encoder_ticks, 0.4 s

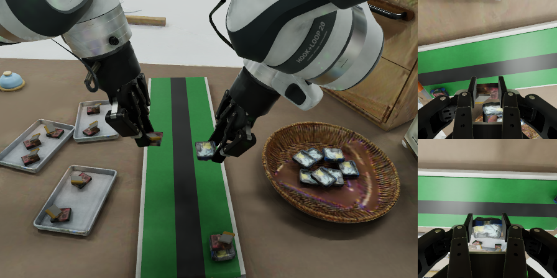R joints 3 -1 24 -131 33 134 88, 444 -48 111, -4 41 -91, -99 -13 -1, 42. L joints -24 -7 -7 -128 -20 126 -102, 440 81 146, -4 -26 -96, 100 -10 -2, 31. Camera 6 -17 516, 75 -3 -66, -1 -100 3
2087,2034,2319,555,2428,3577,3055,42,1780,1973,1966,592,1823,3476,885,31

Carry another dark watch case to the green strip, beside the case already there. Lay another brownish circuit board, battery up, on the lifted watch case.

2105,2073,2336,592,2415,3599,3130,1,1773,1993,1944,607,1854,3512,783,0
